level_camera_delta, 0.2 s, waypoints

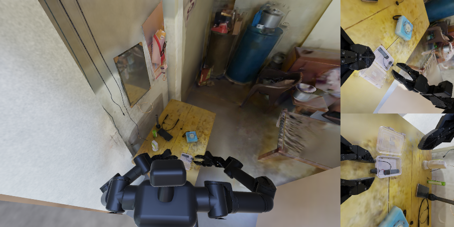R 213 1192 430, -72 63 31, 39 0 92, 38. L 39 1120 411, 72 62 30, 38 0 -92, 0. Camera 1221, -1 78 62, 100 1 0

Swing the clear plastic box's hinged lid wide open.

R516485492500507501519 L500500500
